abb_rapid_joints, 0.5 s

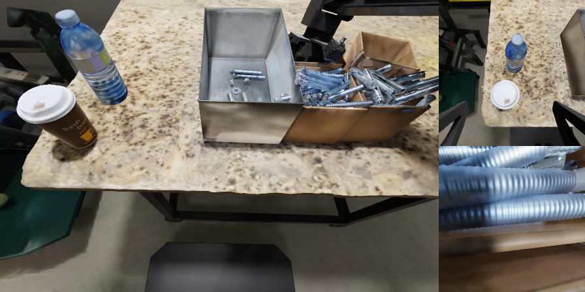R joints -96 27 116 -72 45 36 -74, 609 -162 40, -32 21 -92, 7 98 20, 29. L joints 114 -74 -83 147 83 73 -86, 421 302 273, 66 0 -76, 1 -100 0, 99. Torso joints 99. Base. Camera 219 24 359, 52 -1 -85, 2 -100 2
T_ROB_R: MoveAbsJ [-96.2,26.8,115.8,-71.8,45.4,36.3,-74.3], vmax, fine, tool0;
T_ROB_R: g_MoveTo 29.5;
T_ROB_L: MoveAbsJ [113.9,-74.5,-83.4,147.2,83.3,72.9,-85.7], vmax, fine, tool0;
T_ROB_L: g_MoveTo 99.4;
Set_torso [99.3];
Set_base [0.0,0.0,0.0];

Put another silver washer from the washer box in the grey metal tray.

T_ROB_R: MoveAbsJ [-95.5,26.4,115.8,-70.6,45.5,36.0,-74.3], vmax, fine, tool0;
T_ROB_R: g_MoveTo 30.9;
Set_base [0.0,0.0,0.2];
